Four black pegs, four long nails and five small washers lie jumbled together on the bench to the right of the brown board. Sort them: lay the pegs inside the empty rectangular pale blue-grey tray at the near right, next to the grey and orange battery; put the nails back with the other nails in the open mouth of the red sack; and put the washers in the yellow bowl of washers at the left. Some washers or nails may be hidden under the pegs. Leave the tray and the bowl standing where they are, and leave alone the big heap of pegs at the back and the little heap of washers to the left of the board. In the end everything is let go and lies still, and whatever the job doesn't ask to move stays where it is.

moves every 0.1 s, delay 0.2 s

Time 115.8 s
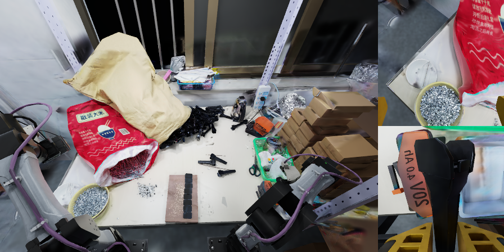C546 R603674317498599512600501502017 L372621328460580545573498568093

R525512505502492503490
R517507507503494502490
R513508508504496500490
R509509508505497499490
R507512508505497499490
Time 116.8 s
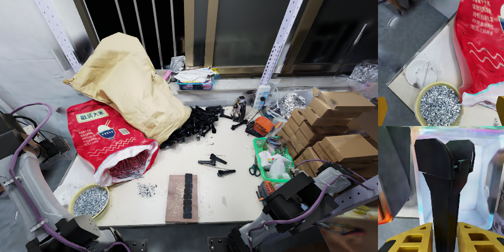C546 R617684317496599511599503510017 L372621328460580545573498568093

R498512504503498502490
R497511503503498502490
R497509503503498502490
R497506503503498502490
R498504504503498502490
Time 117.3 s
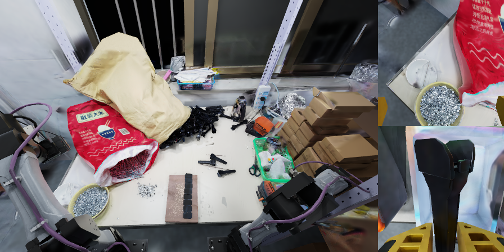C546 R617687317496599512599503511017 L372621328460580545573498568093

R497503503503498503490
R497503503502498503490
R496503503502499503490
R496503503502499503490
R497502503502499502490
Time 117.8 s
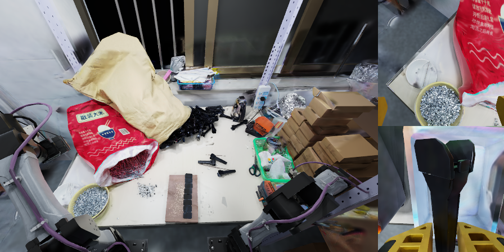C546 R617688317497599512599502511017 L372621328460580545573498568093

R497501502
R498501501
hold
hold
hold
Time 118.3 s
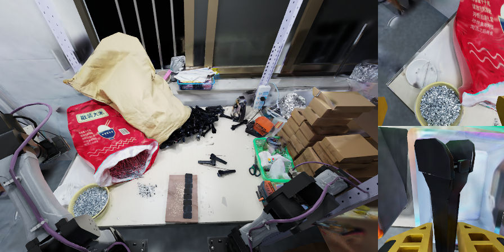C546 R617688318495599514599504512017 L372621328460580545573498568093

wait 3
R502505497
R504509495
R504515496
R505517498
R504517501
R505514502
R505512502
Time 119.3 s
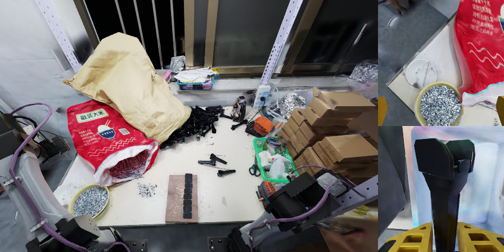C546 R616694316492599513599506511017 L372621328460580545573498568093

R505507502
R505506502
R505506502
R504508501
R503509501
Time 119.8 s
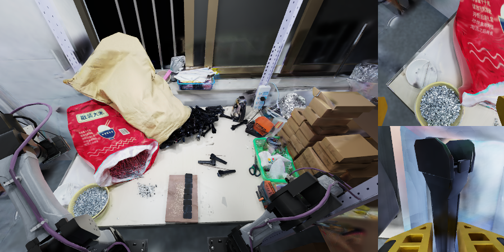C546 R617698317493599513599505512017 L372621328460580545573498568093

R503507501
R503503501
R504501501
R503500501
R502500501
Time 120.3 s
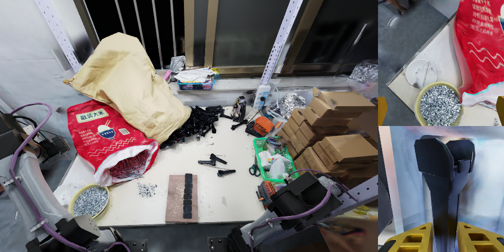C546 R617701317493599513599505512017 L372621328460580545573498568093

R502500501
hold
hold
hold
hold
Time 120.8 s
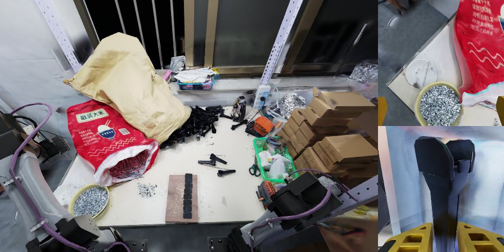C546 R617701317494599514599504512017 L372621328460580545573498568093

R500499500500500500514
R500499500500500500507
R500500500500500500505
hold
hold
hold
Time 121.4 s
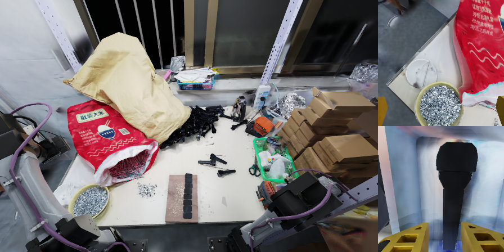C546 R617701317494599514599504512024 L372621328460580545573498568093

hold
R500487500
R500475500
R500453500
R500433500
R488423497
R472422494
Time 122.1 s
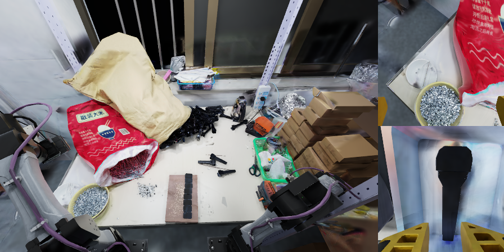C546 R618696317494599514599505512024 L372621328460580545573498568093

R453443492499500503510
R445463494498501504510
R442479497498502504507
R443490501497511505500
R449494506496520505500
